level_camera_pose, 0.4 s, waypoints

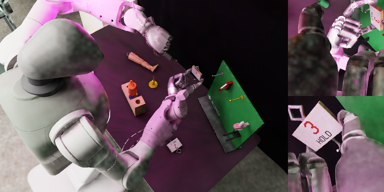R 250 904 655, 79 -40 47, 48 -8 -87, 63, tips -56 -60 201, -54 -137 201, -26 -78 97, -6 -81 91, 13 -87 80. L 110 823 703, 49 85 18, 75 -31 -59, 83, tips -61 52 195, -64 151 194, -28 80 95, -8 83 91, 11 89 81. Camera 1156, 0 86 51, 100 0 0
R562726414579460547548492413063t500500500i500500500m500500500r500500500l500500500 L527706426549585518575469441083t500500500i500500500m500500500r500500500l500500500

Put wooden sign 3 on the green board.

R572733407589466531533500406021 L527706426549585518575469441086
